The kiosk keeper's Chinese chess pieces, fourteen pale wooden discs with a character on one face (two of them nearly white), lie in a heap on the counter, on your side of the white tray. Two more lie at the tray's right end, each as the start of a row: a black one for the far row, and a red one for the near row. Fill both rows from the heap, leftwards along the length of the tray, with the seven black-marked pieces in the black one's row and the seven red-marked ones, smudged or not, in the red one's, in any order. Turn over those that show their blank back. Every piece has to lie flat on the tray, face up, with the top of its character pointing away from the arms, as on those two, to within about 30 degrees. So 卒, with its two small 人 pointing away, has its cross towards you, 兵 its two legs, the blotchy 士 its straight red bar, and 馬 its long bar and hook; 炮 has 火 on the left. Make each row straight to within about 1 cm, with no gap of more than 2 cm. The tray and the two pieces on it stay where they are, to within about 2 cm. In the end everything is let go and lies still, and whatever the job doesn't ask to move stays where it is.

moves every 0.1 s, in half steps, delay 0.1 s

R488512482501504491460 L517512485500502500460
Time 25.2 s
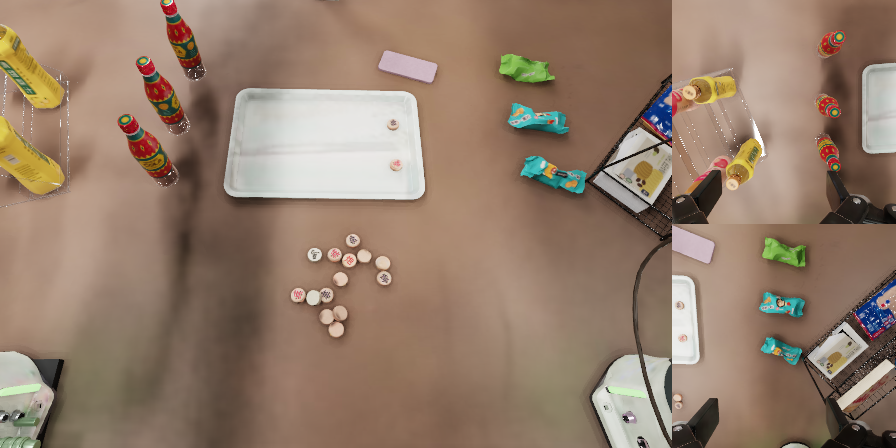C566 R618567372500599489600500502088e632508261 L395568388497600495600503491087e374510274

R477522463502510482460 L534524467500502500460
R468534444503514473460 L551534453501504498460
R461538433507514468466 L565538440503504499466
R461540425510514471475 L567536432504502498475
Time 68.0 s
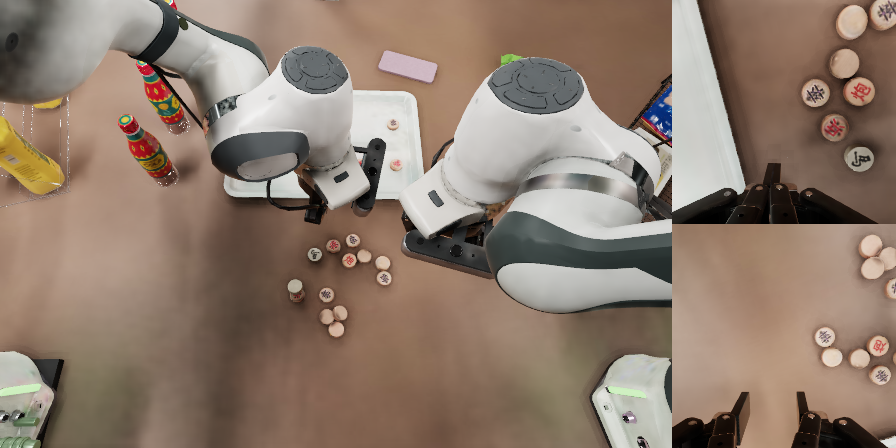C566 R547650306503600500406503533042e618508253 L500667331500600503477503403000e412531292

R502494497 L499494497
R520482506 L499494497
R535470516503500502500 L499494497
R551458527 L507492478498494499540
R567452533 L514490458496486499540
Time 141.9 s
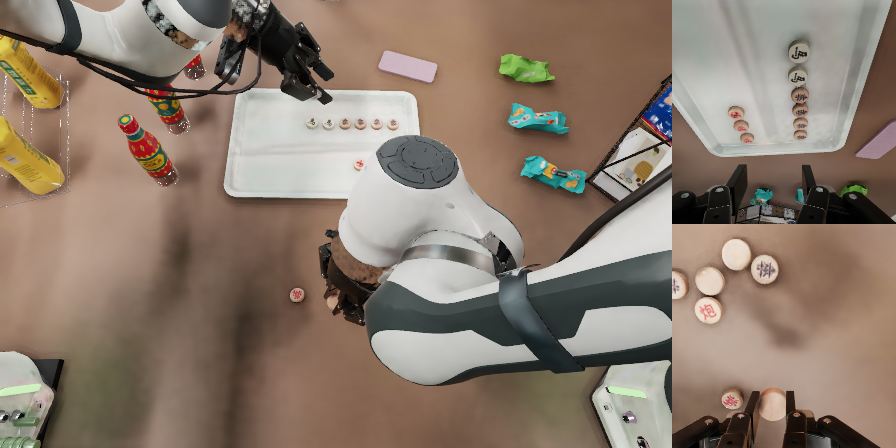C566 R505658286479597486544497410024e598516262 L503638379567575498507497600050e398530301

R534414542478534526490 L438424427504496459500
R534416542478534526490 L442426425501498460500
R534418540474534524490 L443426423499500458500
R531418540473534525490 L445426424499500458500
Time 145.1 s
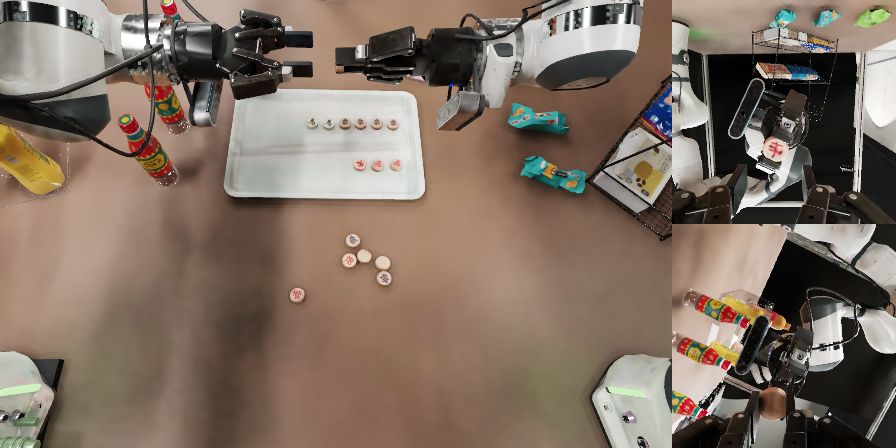C566 R505600356400504500497409458024e614515278 L497598356600501499501500600050e380515286

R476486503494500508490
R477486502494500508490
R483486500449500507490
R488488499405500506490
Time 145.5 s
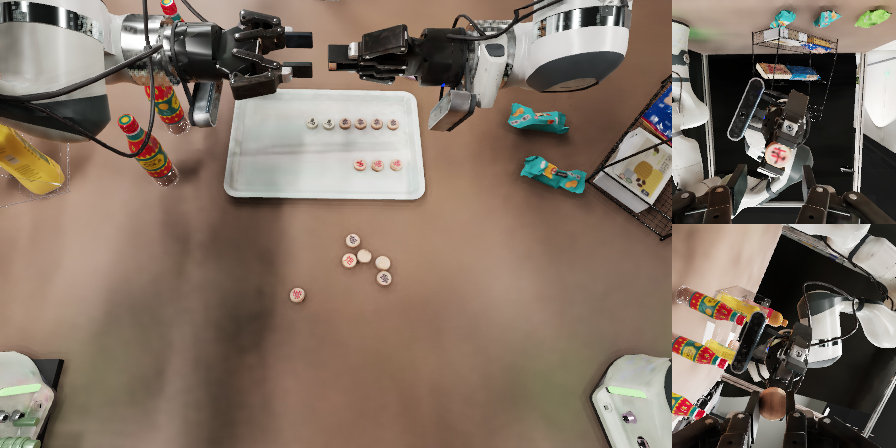C566 R502599356400502501498408462024e613516279 L497598356600501499501500600050e380515286

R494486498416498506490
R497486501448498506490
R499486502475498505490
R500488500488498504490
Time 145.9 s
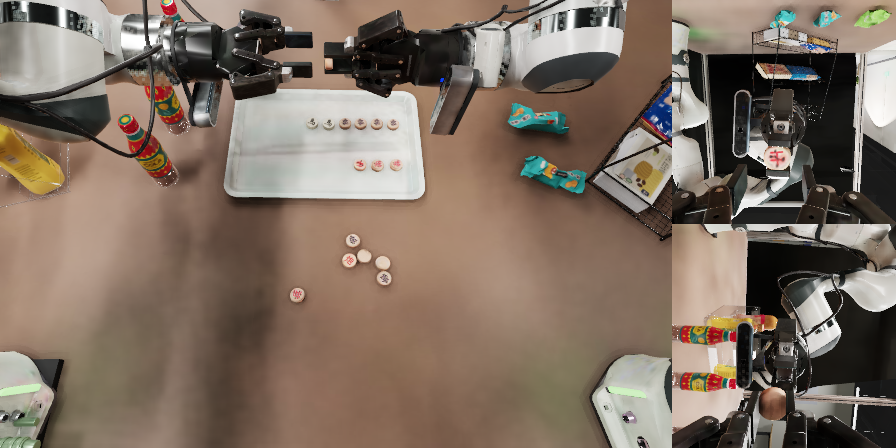C566 R501600356400502501498400497024e613516280 L497598356600501499501500600050e380515286

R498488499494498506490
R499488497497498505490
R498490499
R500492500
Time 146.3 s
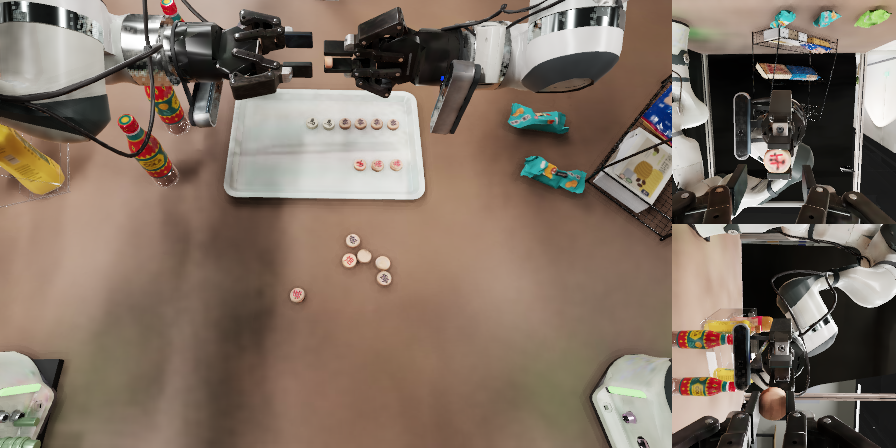C566 R501598356400500500500400500024e613516280 L497598356600501499501500600050e380515286

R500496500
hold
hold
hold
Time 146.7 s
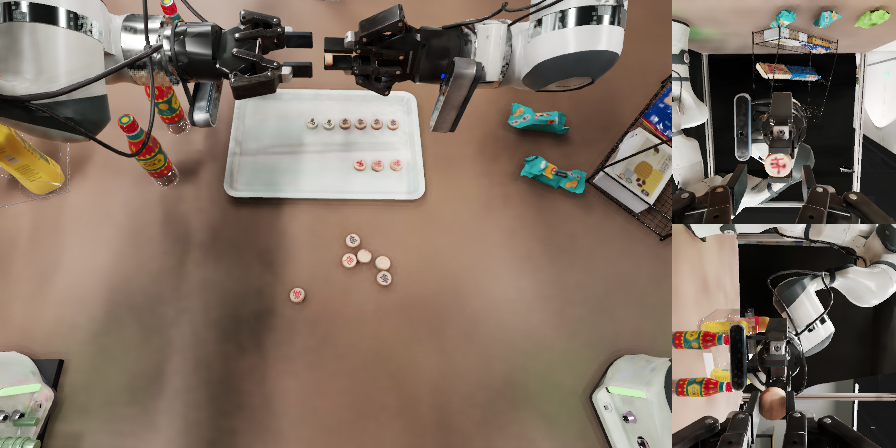C566 R501598356400499500501400500024e613516281 L498598356600501499501500600050e380515286

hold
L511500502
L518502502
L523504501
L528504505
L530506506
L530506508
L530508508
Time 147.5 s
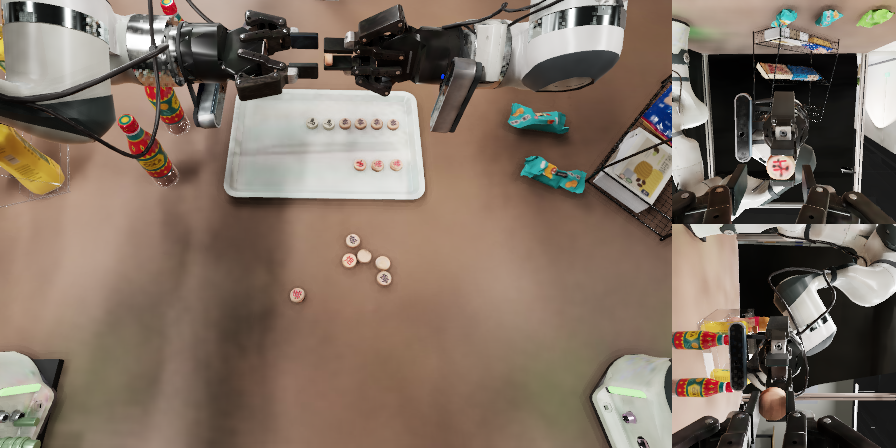C566 R501598356400499500501400500024e613516281 L500598355600501499501500600050e381515286

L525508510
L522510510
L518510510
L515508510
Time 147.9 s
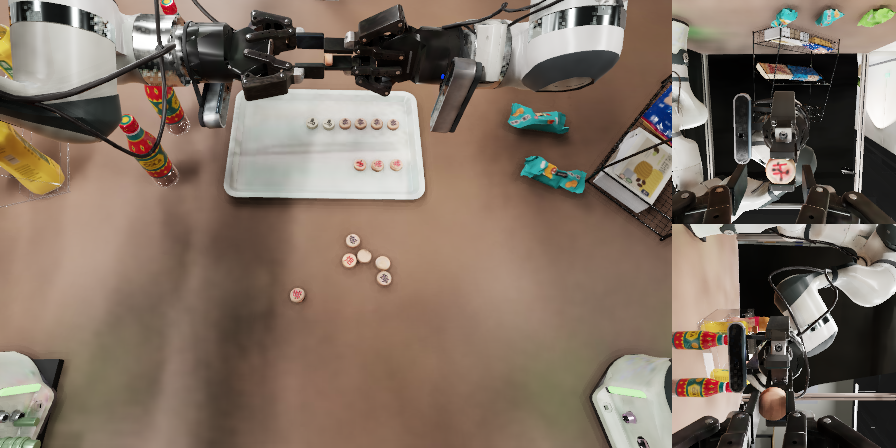C566 R501598356400499500501400500024e613516281 L501598355600501499501500600050e381515287

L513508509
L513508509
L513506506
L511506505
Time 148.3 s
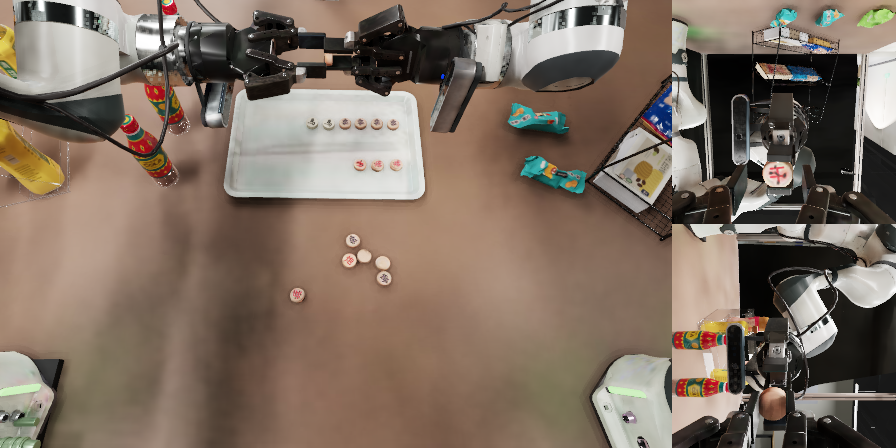C566 R501598356400499500501400500024e613516281 L502599356600501499501501600050e382516288

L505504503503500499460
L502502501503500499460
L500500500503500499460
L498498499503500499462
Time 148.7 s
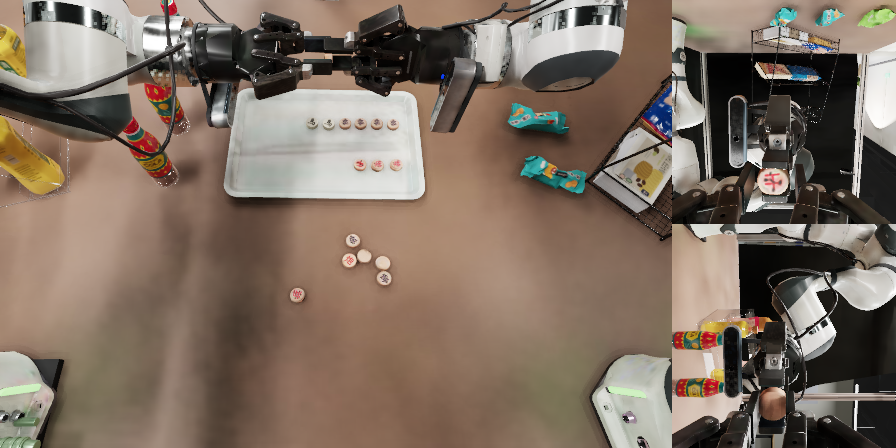C566 R501598356400499500501400500024e613516281 L504599356600501499501501600028e382517290

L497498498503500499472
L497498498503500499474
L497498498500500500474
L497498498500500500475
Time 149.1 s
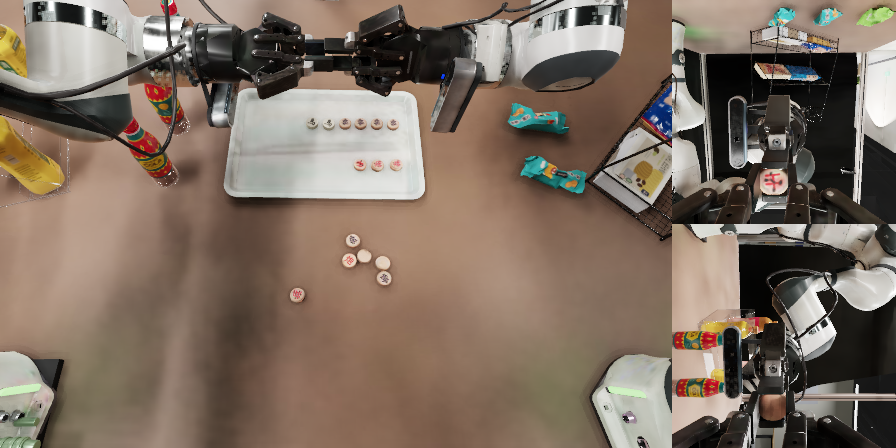C566 R501598356400499500501400500024e613516281 L504599356600501499501500600025e382517290

hold
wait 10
R498500499500500500518
R500500500500500500518
R500500500500500500518
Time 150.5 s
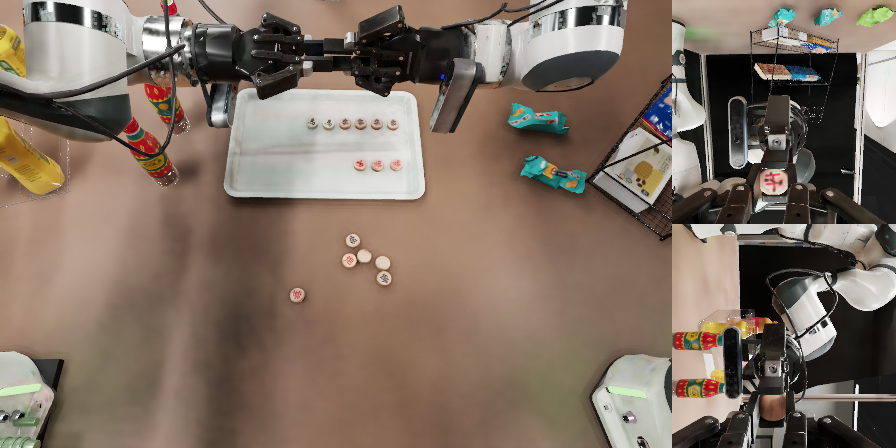C566 R501598356400499500501400500032e613516281 L503599356600501499501500600024e382517289

R502500501500502500510
R518500502 L489498498
R532500502 L478498500
R552502499503500495500 L461500500507502504490
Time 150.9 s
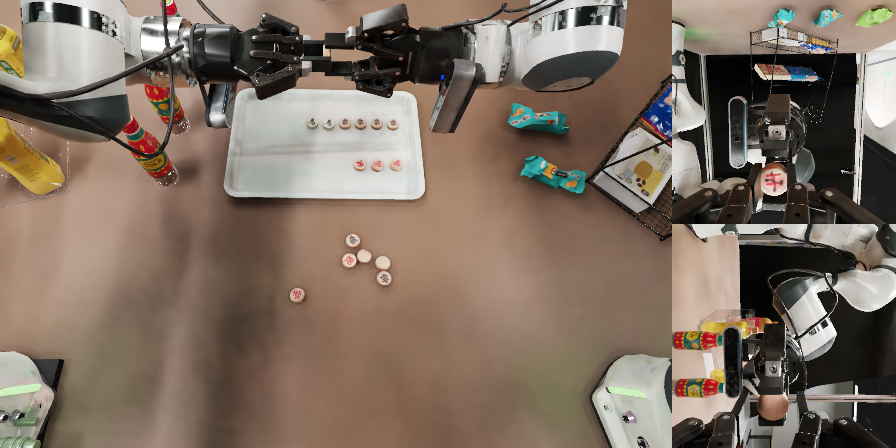C566 R501598356400499500501400499042e613516281 L503599356600501500500500600024e381516289

R568502493509498494500 L450502500512504511490
R561504474522494486500 L450514495524510521490
R551506457532490481500 L453524490534516528490
R532510442540488476500 L462538492539518531490
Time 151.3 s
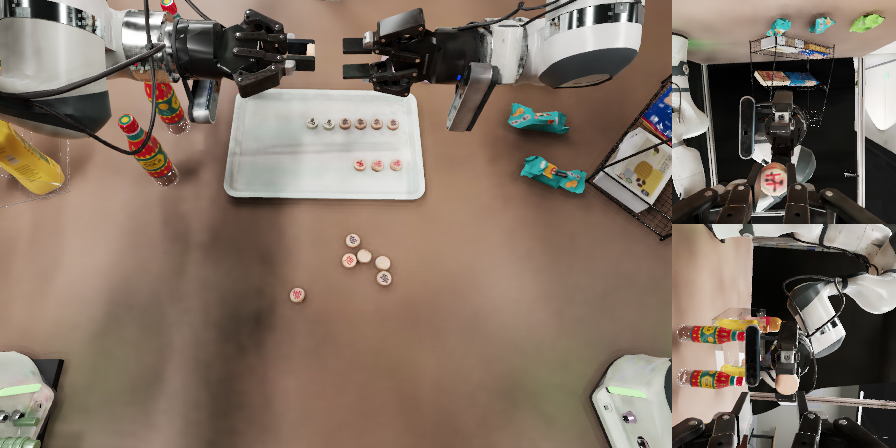C566 R508601356400505498495400492042e615515280 L497600357600506498502494600024e380515286

R520516439542486473500 L472548495544518535490
R509520436545486472500 L479556498544520535490
R505524436545484472500 L486558500544522535490
R500526435545482472500 L493558503545524533490
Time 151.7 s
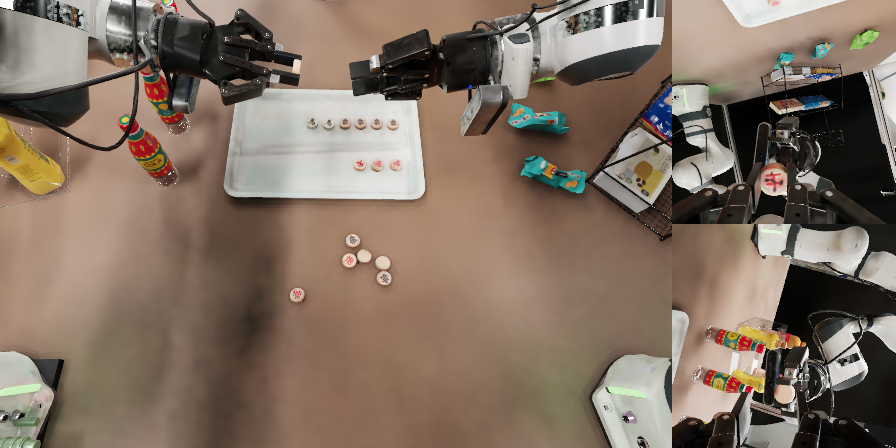C566 R510604349402518492485406470042e617513275 L492605355597522492513476596024e380513283

R502528436544480474500 L498556506546526531490
R501528438544478474500 L502556511546528531490
R501528441544478477500 L503558514546530529490
R500528442544476477500 L506560516544532527490
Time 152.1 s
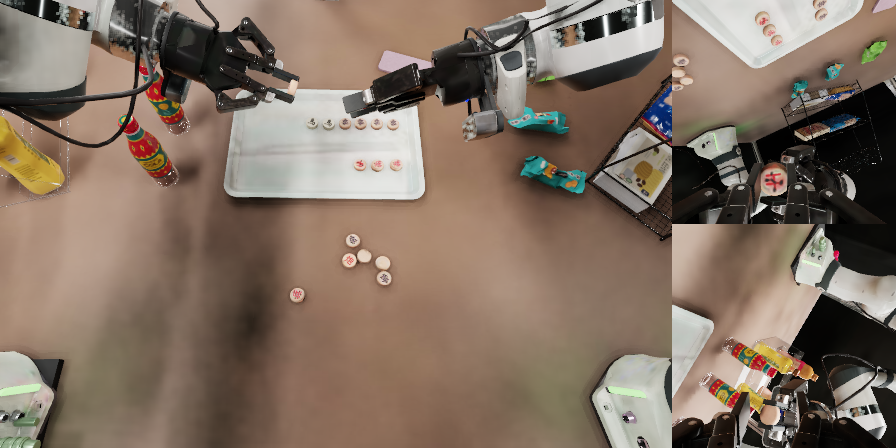C566 R509609341406533487479418447042e618511270 L490613353591539486530460587024e381513282

R499528441544474477500 L508564520543534526490
R499530441543474479500 L512568522542534523490
R499530444542472480500 L514568526542536523490
R498532446542472480500 L515570527540536522490
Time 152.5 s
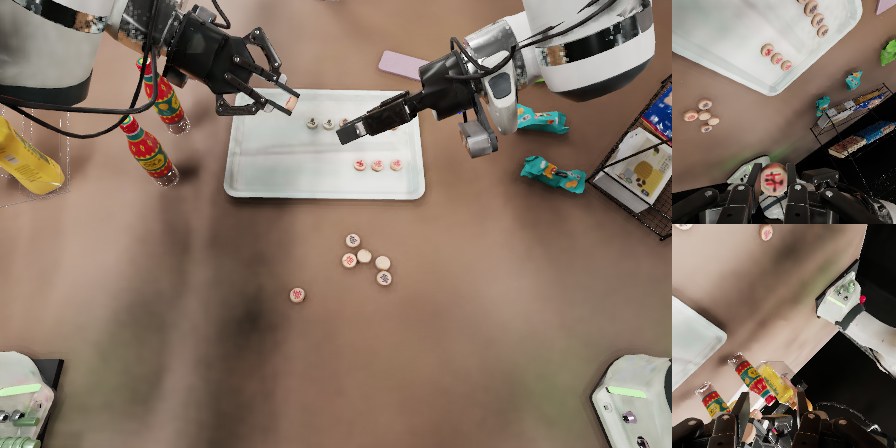C566 R506615333414547482481437425042e617511267 L489620352581556481552449569024e383514284

R499534448542470480500 L517568528539538521490
R499534448539468481500 L519568529539538521490
R497534450539468481500 L518570531540540520490
R496536452538466482500 L519570532538540518490
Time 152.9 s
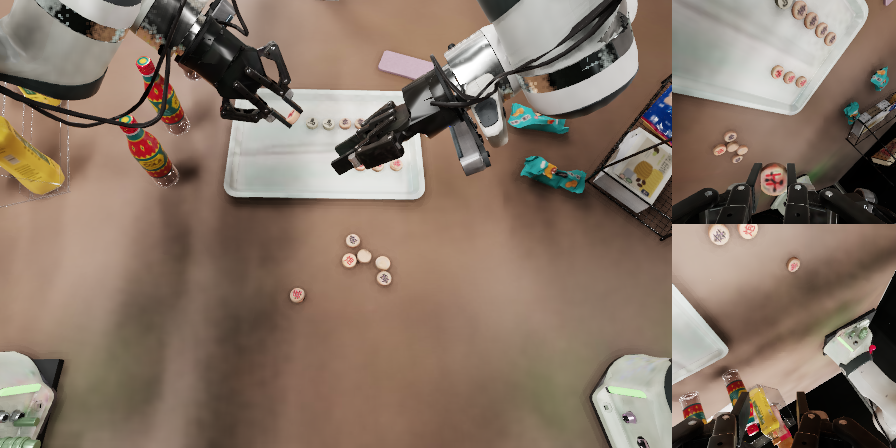C566 R505620326421558479489454412042e616510266 L489627353571567478567446551024e385516287

R495536453538466482500 L519570532537542517490
R494540455537464484500 L521570533535542519490
R492544458537464484500 L521570533535544519490
R491548460534462485500 L523568534534544518490
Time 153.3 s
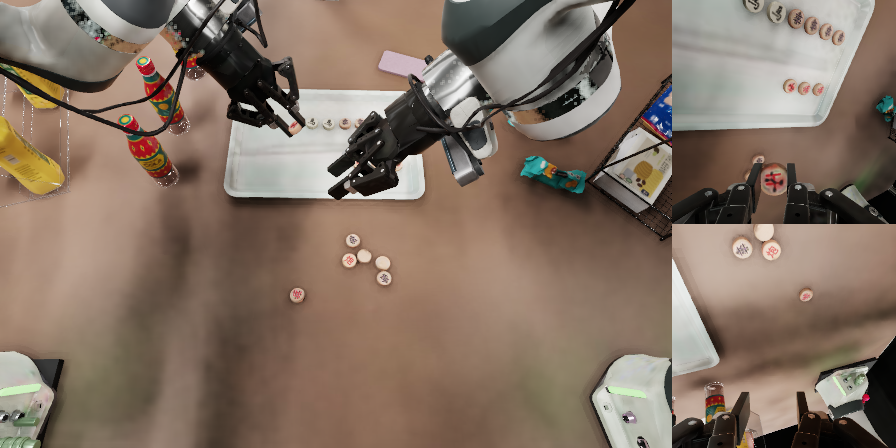C566 R503624320431569477504473404042e614511264 L490634354559577477580447526024e388519291

R490552462534462485500 L524568533534544518490
R487552465534460485500 L524570536534546518490
R484550467533460486500 L524570536532546517490
R480548469531460487500 L525570534532548517490
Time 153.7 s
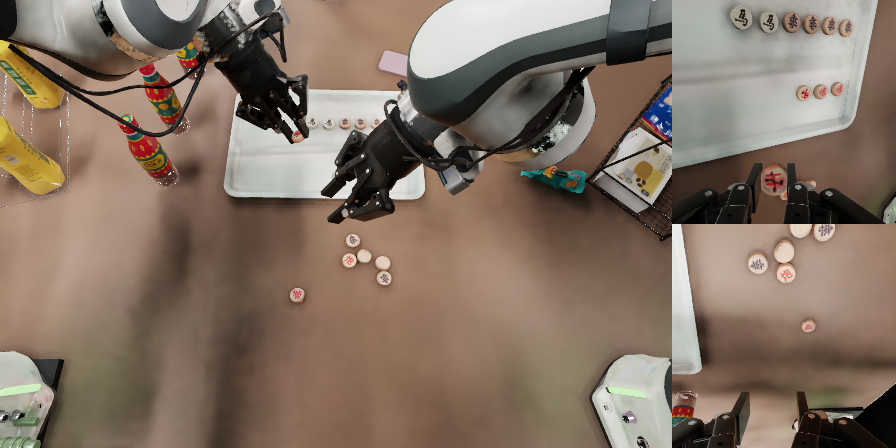C566 R502632312443579477527491404042e611512265 L491642355544587478589454497024e393523295

R476548472531458487500 L525572534532548517490
R475548473529458488500 L525572534529548517490
R475548473528458487500 L525572534528548519490
R475550473528458487500 L525572534528548519490
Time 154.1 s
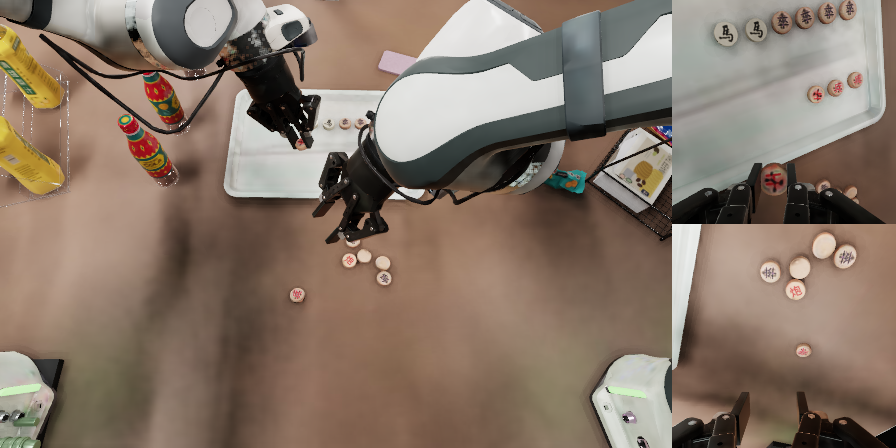C566 R500639307455587478548503412042e606513266 L492650356531593482589465471024e398526297

R472550474526456486500 L525572534527550521490
R472550474525456488500 L525572531527550521490
R471550475523456487500 L525572531524550521490
R472550477523458487500 L524572528523550523490
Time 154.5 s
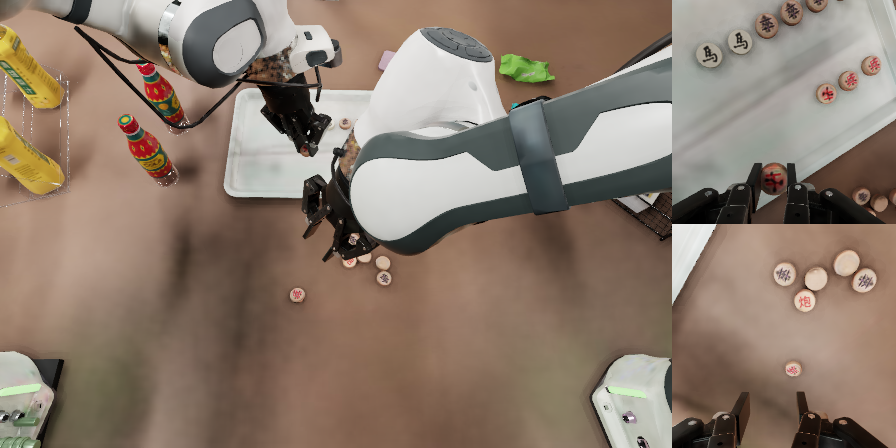C566 R497645303465592481567510426042e602516267 L494656357520597488583477450024e403530299

R472550477523458487500 L524570528522552525490
R473550479522458486500 L525570527521550526490
R473552479520458485500 L528570526521548526490
R473552479520458485500 L532572524515536520490
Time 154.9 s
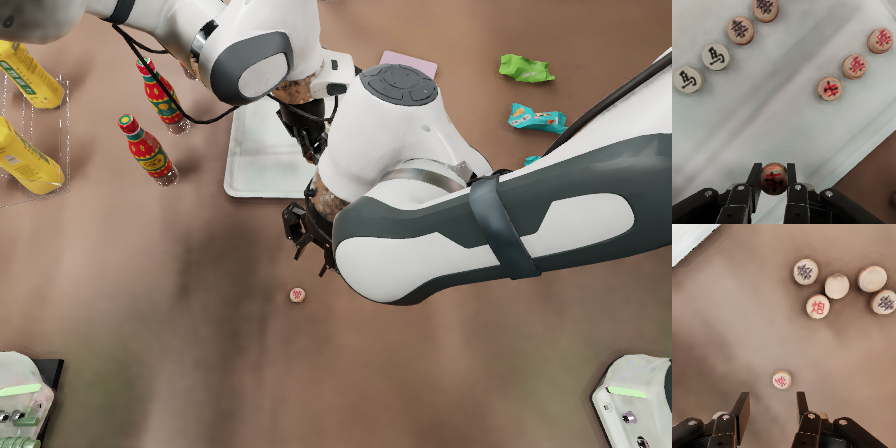C566 R494653298478597486586513451042e595519268 L496664358506600496569493428024e410536300

R476552479518458483500 L536572522510524514490
R477552477517458482500 L528558523506560509490
R481552478516458480500 L518544524506600506490
R487536487511472483500 L512530522504588505490
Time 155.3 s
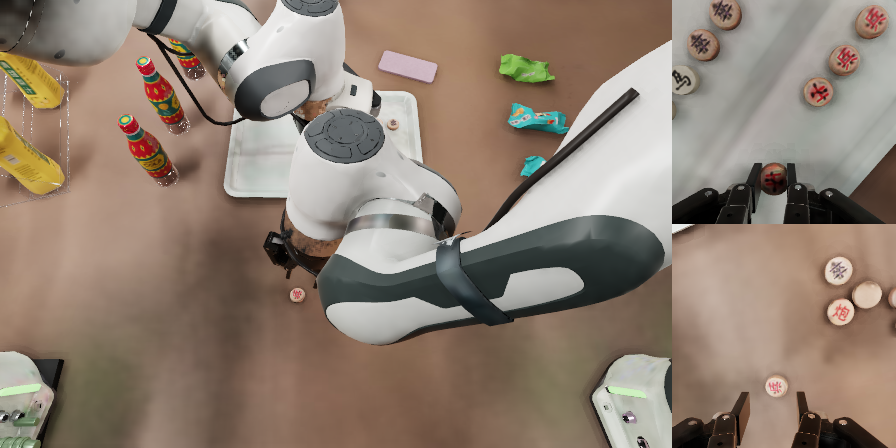C566 R491660294486599492595511471042e589523268 L500670359502600499555498416024e415541301

R488534489508474484500 L509522518502590504490
R492530494508476484500 L506520516501592503490
R493528496508474484500 L507520512501592503490
R495522497506480487500 L507522512501572503490
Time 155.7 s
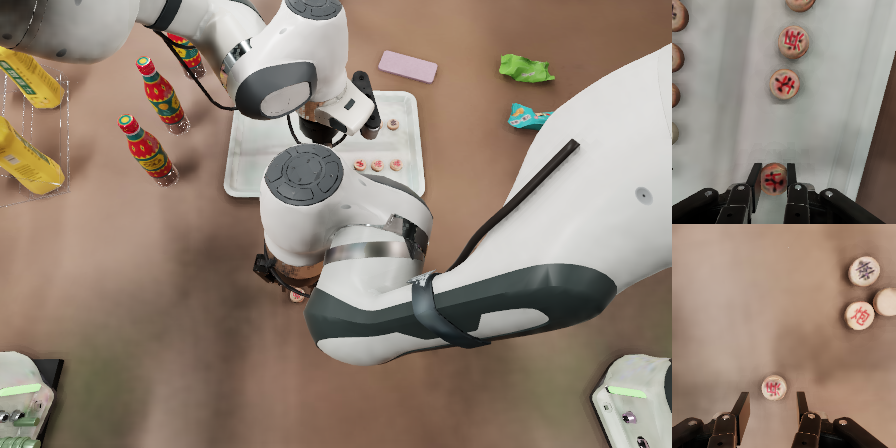C566 R489666291494600497599505489042e583527268 L500670360502600500507500400024e413542303

R497520498504486491500 L508522510501564503490
R499520502501490491500 L508524510499562504490
R502520501501492491500 L507524507499564504490
R502520501501492491500 L508524510499564504490
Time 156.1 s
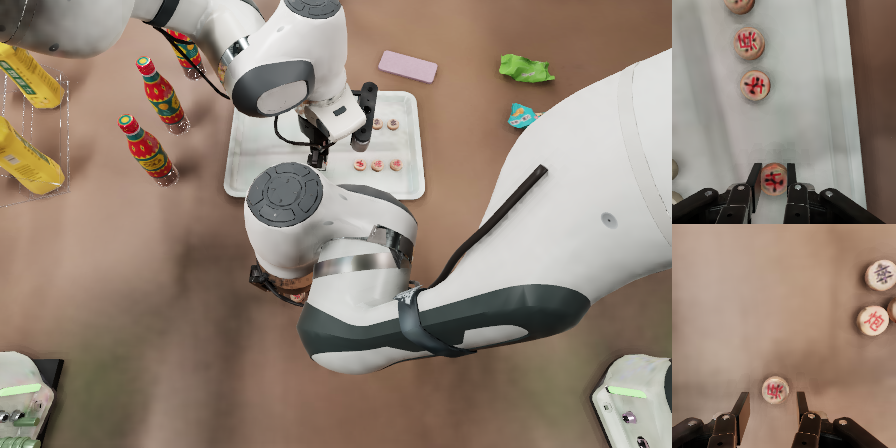C566 R489669291497600499600503495042e581529267 L500670360502600500480500402024e412543305

R502520501503492492500 L508524510501564503490
R500516500503494492500 L508522510499550502490
R502510501502496494500 L508522510501578503490
R502504501 L506522509501612503490
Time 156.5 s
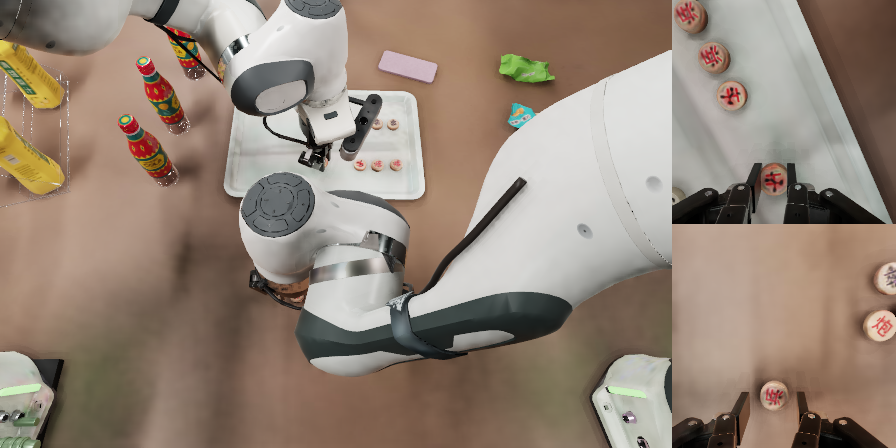C566 R488672291499600500600501499042e579531268 L500670360501600500449501414024e410544307

L506522509501638503490
R503498502 L507524512501648503490
R503498502 L505524513499654502490
L508524513499656502490
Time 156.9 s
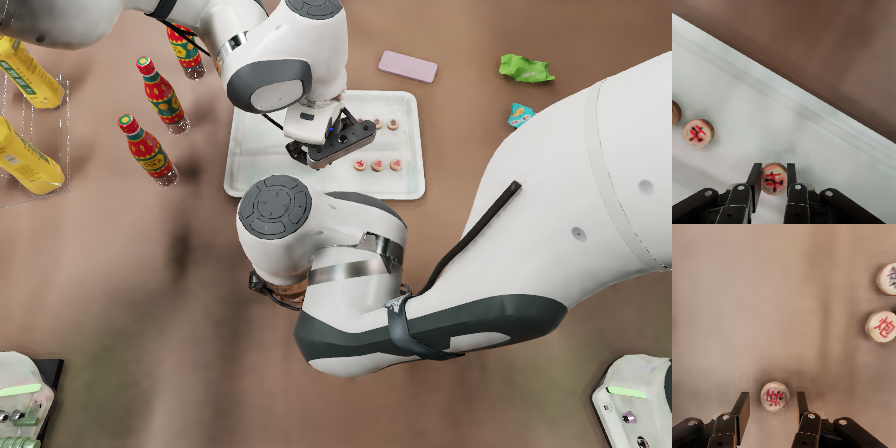C566 R489672291500600500600500500042e578531267 L500670359501600500405501469024e406545311

L508524513499610502490
L509524511499564502490
L509524511501532503490
L510524509501518503490
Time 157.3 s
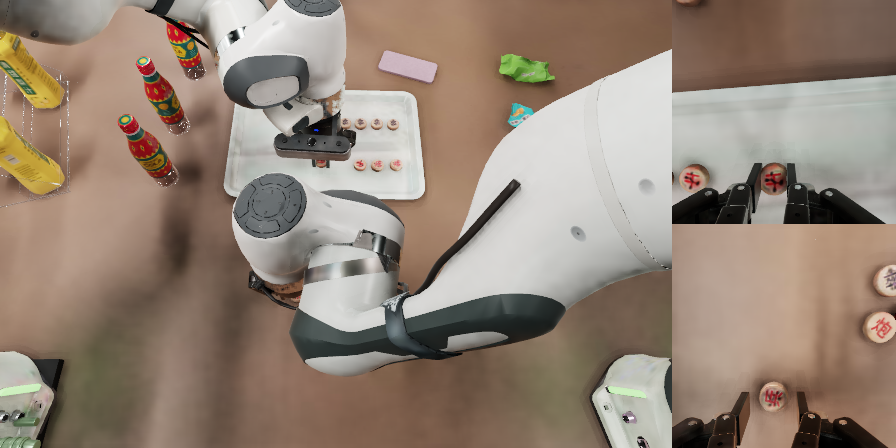C566 R489672291501600500600499500042e578531267 L499671359501600499401501512024e404548314

L509522508501512503490
L508520510501508503490
L508520510
L507514507
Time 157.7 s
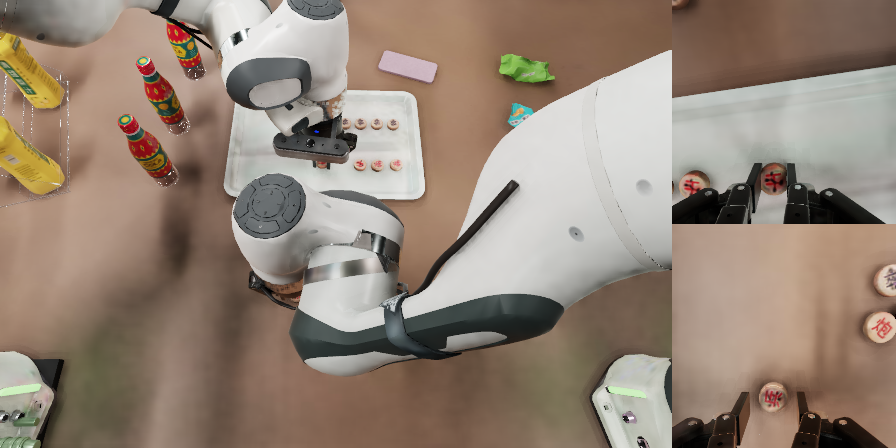C566 R489672291501600500600499500042e578532267 L500672360500600500401501516024e404549314

L507508504
L503502502
hold
L501494498
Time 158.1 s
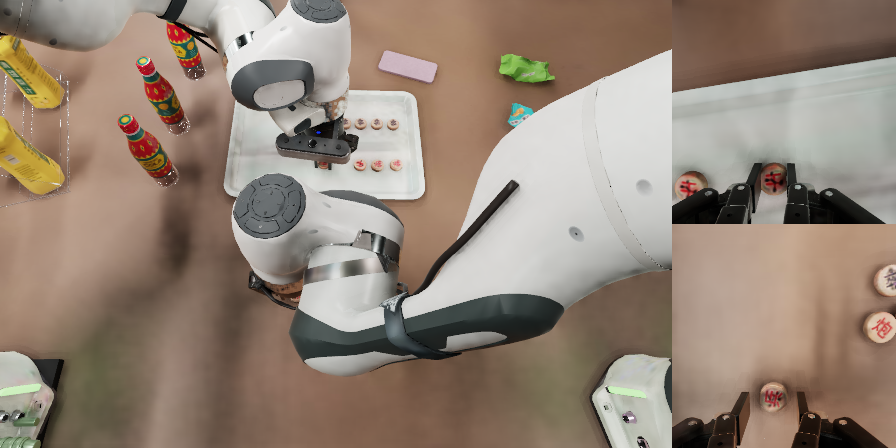C566 R489672291501600500600499500042e578532267 L501674361500600499401501517024e405552316

L498496499
L497496498
L496498499
L496498499
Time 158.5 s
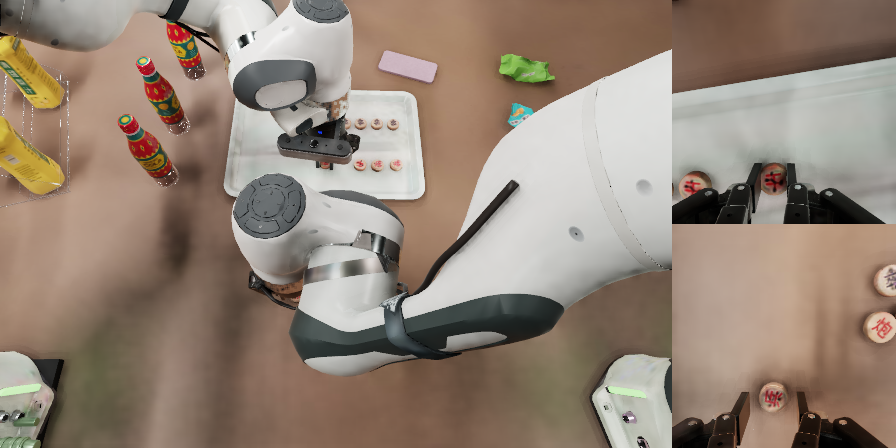C566 R489672291501600500600499500042e578532267 L501674361500600499401501517024e405552315

L496498499
L496498499
L496498499
L494498498
L494500498
L494500498
L494500498
L494500498
L496500499
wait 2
L501500498500498500517
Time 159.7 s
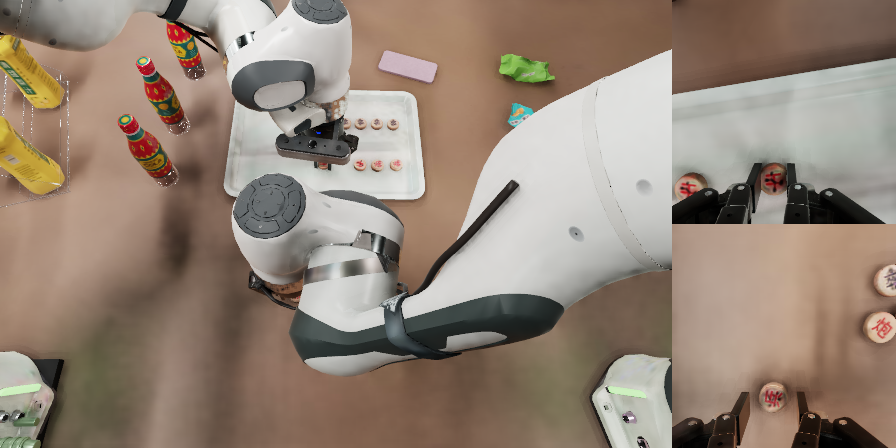C566 R489672291501600500600499500042e578532267 L500674360500600500402500517024e405551315

L503500499500498500517
L503500499500498500517
L503500499500500500511
R500514500500484500500 L498486499502494501500
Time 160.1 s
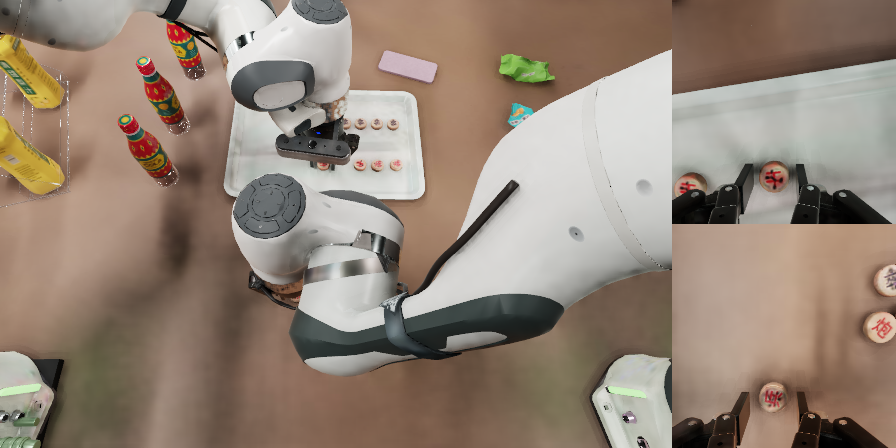C566 R489672291501600500600499500042e578532267 L500674360500600500401500517041e405550315

R500528500500470500500 L492472497503488502500
R498528499500474500500 L472460488507478504500
R497524498499484502500 L451450479510468507500
R494516498498492503500 L432448469512464508500
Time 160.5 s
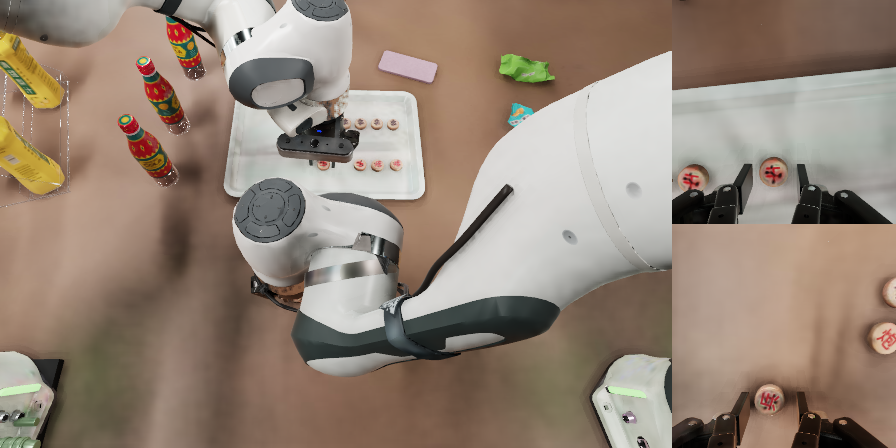C566 R490674291503600501599497511042e577532268 L498670360498600502400498507041e404546312

R490510501498496503500 L419450462514462507500
R488508499 L413454458514462505500
R488508499 L411460457513464502500
R490508501 L409464456512468501500
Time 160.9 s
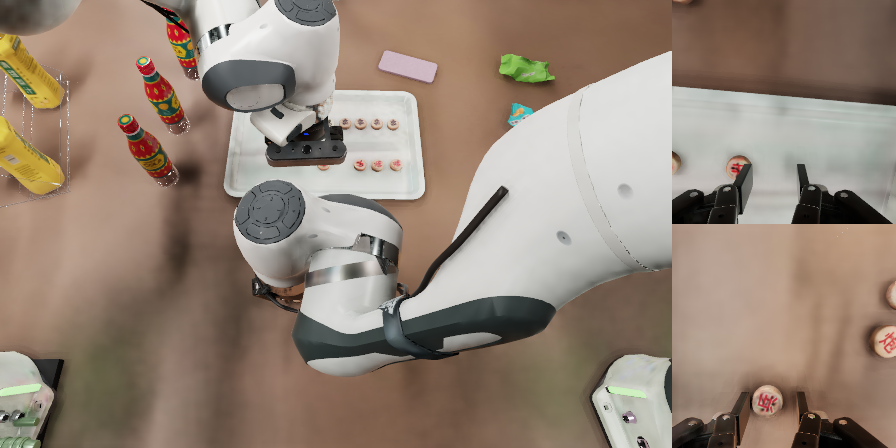C566 R490674291503600500599497512042e577533268 L489664356493599508401494489041e401537306

R493508500 L408466455510470499500
R496506499501500503460 L409468453507474497500
R498502499502500501460 L411468452505476496500
R499500497500500500462 L411470452503480495500
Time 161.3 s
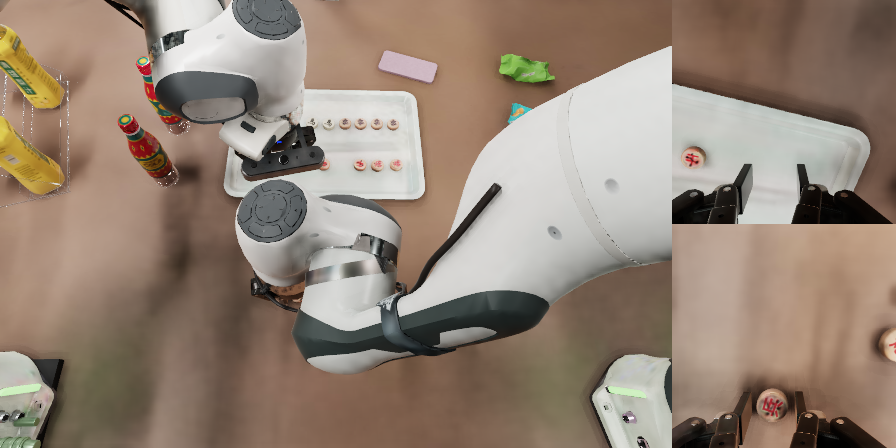C566 R488675291501600500599499513030e577533269 L475658350489599513404493472041e395525297

R504500498500500500471 L414470452503482495500
R504500498500500500477 L416470449502486494500
R503500499500500500477 L419468445502488494500
R507486497500500500477 L423468443499492494500
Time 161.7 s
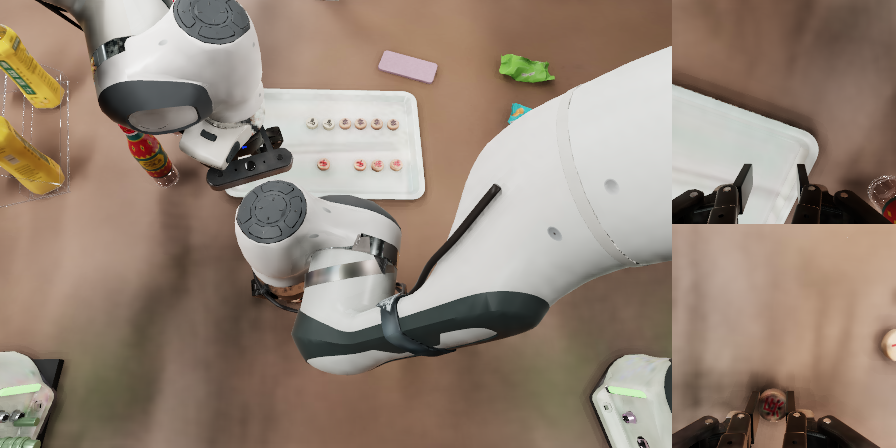C566 R488675291501600500599499513024e577533269 L462655345489599513407495462041e390517286

R511472498 L423466443499496494500
R520454513500514500490 L425464443497500493500
R530438530500530500490 L424464444494506494500
R539438553499542497490 L426460445494510494500
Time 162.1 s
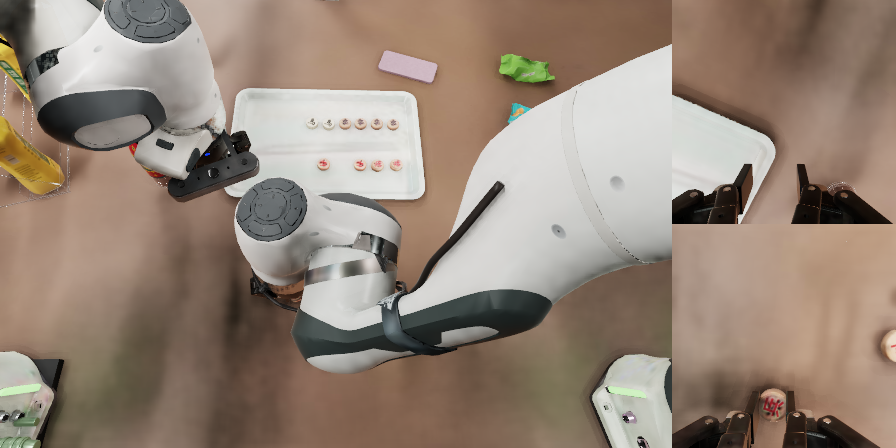C566 R488673293499600501600501509024e578532269 L450650338491599510410496457041e385511272

R550446565498550496490 L429460445494512494500
R552458573498554496490 L435456442496516492500
R552470576496556495490 L436454440494520494500
R549476574496556495490 L450448435493522493500
